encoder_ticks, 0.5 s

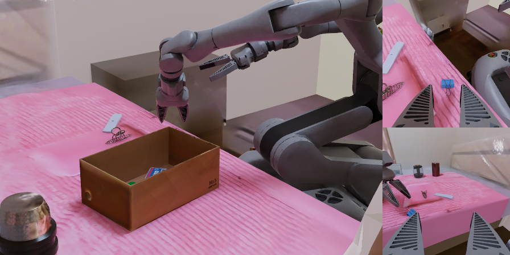R joints -127 3 9 -163 4 -17 5, 341 -272 162, 93 -3 -37, -2 -100 3, 119. L joints -40 24 113 -67 -51 8 -58, 529 -63 81, -15 -54 -83, -96 27 0, 65. Camera 1016 1764 833, -27 -88 -38, -96 29 0
605,2087,2148,198,2095,1853,2105,119,1593,2317,3337,1288,1466,2136,1390,65

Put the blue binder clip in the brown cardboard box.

605,2087,2148,198,2095,1853,2105,119,1627,2307,3340,1272,1464,2159,1455,66
